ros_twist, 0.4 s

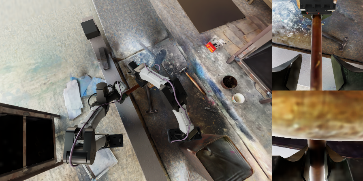R 380 -16 373, 19 -26 -95, -86 -51 -3, 23. L 303 107 451, 47 -75 -46, -85 -52 -2, 61. Camera 40 44 1271, 31 -1 -95, -9 -100 -1

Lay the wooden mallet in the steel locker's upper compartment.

right_twist: {linear: {x: 0.000, y: 0.000, z: 0.005}, angular: {x: -0.01, y: 0.00, z: -0.01}}
right_gripper: {position: 0.000}
left_twist: {linear: {x: 0.010, y: -0.011, z: -0.040}, angular: {x: 0.00, y: 0.00, z: 0.01}}
left_gripper: {position: 0.060}
